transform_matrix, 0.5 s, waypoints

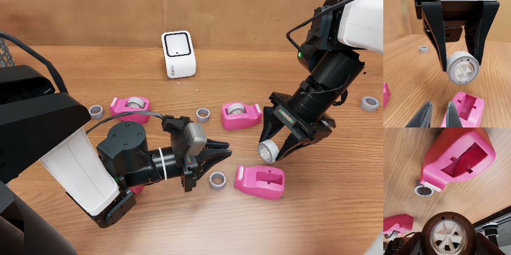R 267 -171 129, -28 44 -85, -87 -49 3, 41. L 266 -84 119, 29 -96 -3, -96 -29 2, 13. Camera -22 -31 545, 63 1 -78, 2 -100 0
right matrix: 0.404 -0.871 -0.279 0.267 -0.752 -0.489 0.442 -0.171 -0.522 0.031 -0.853 0.129; gripper: 0.041
left matrix: 0.026 -0.958 0.286 0.266 -0.022 -0.286 -0.958 -0.084 0.999 0.019 -0.028 0.119; gripper: 0.013

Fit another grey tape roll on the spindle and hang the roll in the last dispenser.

right matrix: 0.829 -0.299 -0.472 0.265 -0.258 -0.954 0.151 -0.190 -0.496 -0.003 -0.868 0.101; gripper: 0.036
left matrix: 0.024 -0.964 0.263 0.292 -0.014 -0.263 -0.965 -0.027 1.000 0.020 -0.020 0.126; gripper: 0.012
